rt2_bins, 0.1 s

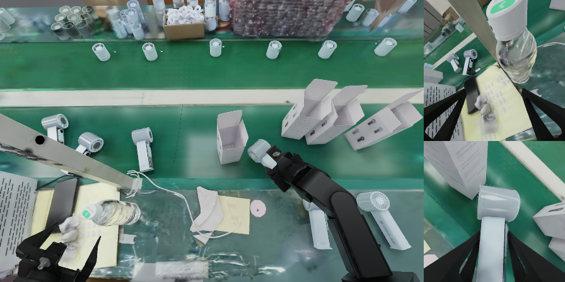R 566 -297 60, 55 29 -79, 67 -72 20, 47. L 367 229 151, 78 -1 -62, -33 -85 -41, 99. Camera 403 -108 643, 39 1 -92, 0 -100 -2

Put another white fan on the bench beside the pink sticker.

0 117 125 130 129 126 114 249 128 128 128 128 128 128 2
